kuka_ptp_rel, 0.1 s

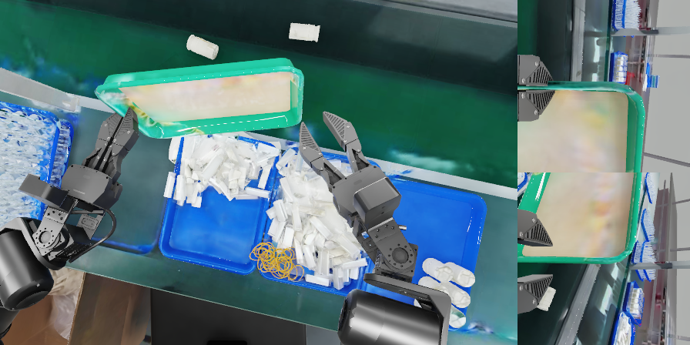R joints -9 -19 -17 -137 -5 78 44, 535 -265 263, 80 41 -44, 44 -90 -5, 36. L joints -19 39 -28 -125 59 33 34, 563 82 241, 90 -31 -30, -30 -95 9, 4. Camera 450 -203 871, 1 7 -100, -1 -100 -7

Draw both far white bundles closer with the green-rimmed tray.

R: PTP_REL {A1 0.00, A2 -0.06, A3 0.01, A4 -0.01, A5 0.04, A6 0.11, A7 0.01}
R: GRIP(32.0)
L: PTP_REL {A1 0.10, A2 -0.06, A3 0.16, A4 -0.04, A5 0.38, A6 -0.01, A7 0.20}
L: GRIP(0.0)
